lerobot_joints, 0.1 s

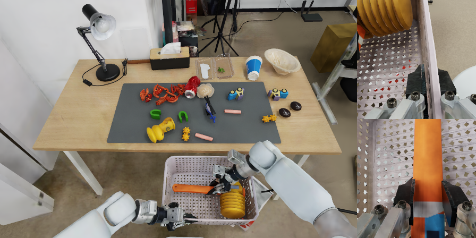R joints -71 -60 43 108 105 -16 -68, 338 -90 -48, -11 59 -80, 97 -11 -22, 27. L joints 50 51 -46 -138 -116 1 45, 214 -29 -17, 4 -82 -57, -99 3 -10, 3. Camera -3 -14 863, 62 5 -78, 2 -100 -5
{"right_j1.pos": -71.2, "right_j2.pos": -60.3, "right_j3.pos": 42.9, "right_j4.pos": 108.1, "right_j5.pos": 104.8, "right_j6.pos": -16.0, "right_j7.pos": -68.0, "right_grip.pos": 27, "left_j1.pos": 50.5, "left_j2.pos": 51.3, "left_j3.pos": -45.6, "left_j4.pos": -138.3, "left_j5.pos": -115.7, "left_j6.pos": 1.3, "left_j7.pos": 45.0, "left_grip.pos": 4}

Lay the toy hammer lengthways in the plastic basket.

{"right_j1.pos": -74.0, "right_j2.pos": -59.6, "right_j3.pos": 44.2, "right_j4.pos": 108.1, "right_j5.pos": 103.4, "right_j6.pos": -15.3, "right_j7.pos": -68.1, "right_grip.pos": 0, "left_j1.pos": 50.5, "left_j2.pos": 51.3, "left_j3.pos": -45.6, "left_j4.pos": -138.3, "left_j5.pos": -115.7, "left_j6.pos": 1.3, "left_j7.pos": 45.0, "left_grip.pos": 0}
